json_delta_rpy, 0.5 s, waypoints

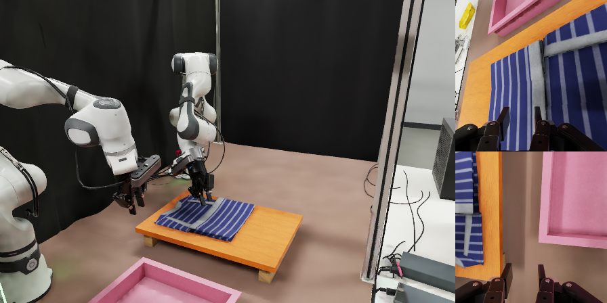R 283 -305 257, 0 21 -98, -1 -98 -21, 35. L 354 17 145, 56 -50 -66, -76 0 -65, 34. Camera 948 -1052 768, -40 86 -32, 91 42 0

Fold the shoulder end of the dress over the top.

{"right": {"position": {"x": -0.5, "y": 0.1, "z": 0.7}, "rotation": {"roll": 0.1, "pitch": 0.1, "yaw": 0.2}}, "left": {"position": {"x": -0.9, "y": -8.8, "z": 0.6}, "rotation": {"roll": -0.2, "pitch": -0.5, "yaw": -0.7}, "grip": 0.38}}
